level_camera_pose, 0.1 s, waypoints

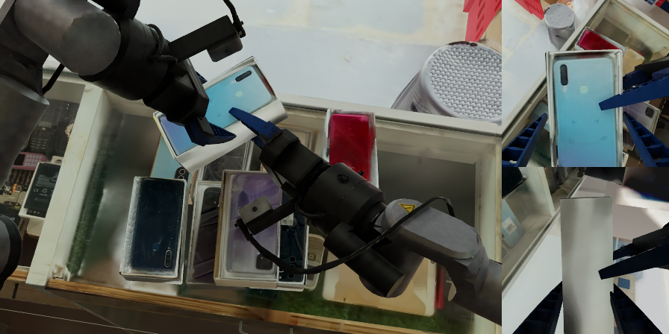R -11 728 364, -69 20 69, -27 -96 2, 52. L -53 713 380, 53 84 12, 41 -13 -90, 100. Camera 958, 0 93 38, 100 0 0
R497682341431520569473404502052 L487678345553584512541487410100

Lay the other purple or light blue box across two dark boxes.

R498682341431520569474404502037 L487681344552585512542487410065
